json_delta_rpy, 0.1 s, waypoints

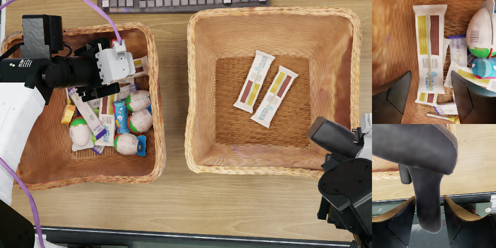R 205 -192 236, 40 -3 -92, -7 -100 0, 40. L 420 252 59, 20 -49 -85, -97 -23 -9, 58. Camera 286 -11 855, 3 11 -99, 2 -99 -11

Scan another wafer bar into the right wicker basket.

{"right": {"position": {"x": 0.3, "y": 0.2, "z": 0.0}, "rotation": {"roll": -0.3, "pitch": 0.1, "yaw": 0.0}, "grip": 0.00}, "left": {"position": {"x": 1.4, "y": 0.0, "z": -13.1}, "rotation": {"roll": 0.0, "pitch": 0.1, "yaw": 0.3}}}
